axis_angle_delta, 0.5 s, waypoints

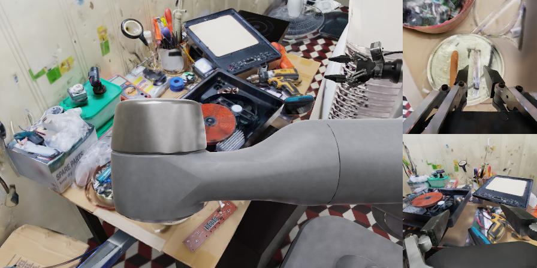R 272 -329 222, 96 20 -22, 21 -98 4, 88. L 494 200 38, 13 -15 -98, -14 -98 13, 25. Camera 133 566 833, 37 -55 -74, -83 -56 0

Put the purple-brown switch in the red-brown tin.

right position: 0.0 0.0 0.0; rotation: 0.03 0.70 0.71 0.1
left position: 0.0 -3.0 9.8; rotation: -0.22 -0.54 -0.81 8.8; gripper: 7.6
